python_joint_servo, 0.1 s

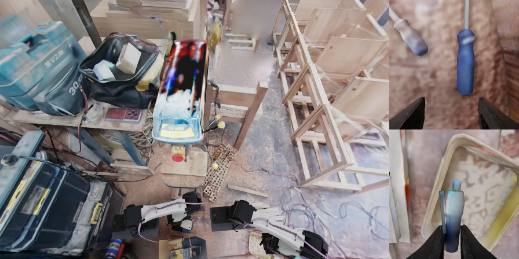R joints -121 178 68 24 -7 -29, -124 -479 126, 7 -13 -99, -100 2 -7, 14. L joints -78 198 67 48 11 25, 8 48 64, -16 -14 -98, -96 25 12, 46. Camera -108 -44 1403, 55 -3 -83, -7 -100 0
right.servo_j([-2.107, 3.106, 1.195, 0.416, -0.124, -0.510])
right.gripper.move(0.014)
left.servo_j([-1.361, 3.456, 1.164, 0.829, 0.184, 0.438])
left.gripper.move(0.046)

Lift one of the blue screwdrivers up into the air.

right.servo_j([-2.119, 3.125, 1.200, 0.507, -0.138, -0.513])
right.gripper.move(0.000)
left.servo_j([-1.374, 3.480, 1.165, 0.775, 0.170, 0.425])
left.gripper.move(0.047)
